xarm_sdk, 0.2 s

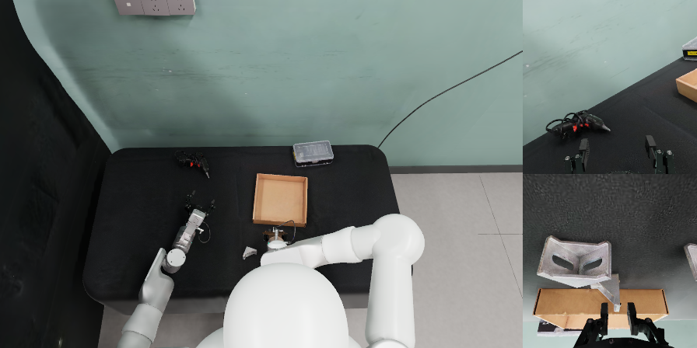R 460 -36 51, 60 -3 -80, 4 100 -1, 23. L 579 224 96, 95 -30 -12, -32 -89 -33, 70. Camera -5 44 1288, 50 -3 -87, -3 -100 2
right.set_servo_cartesian([460.4, -36.2, 51.4, -179.6, 36.9, 178.0])
right.set_gripper_position(282)
left.set_servo_cartesian([578.5, 224.2, 96.2, -109.4, -69.8, -89.2])
left.set_gripper_position(850)

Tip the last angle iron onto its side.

right.set_servo_cartesian([461.6, -35.3, 45.9, -179.5, 36.9, 178.2])
right.set_gripper_position(298)
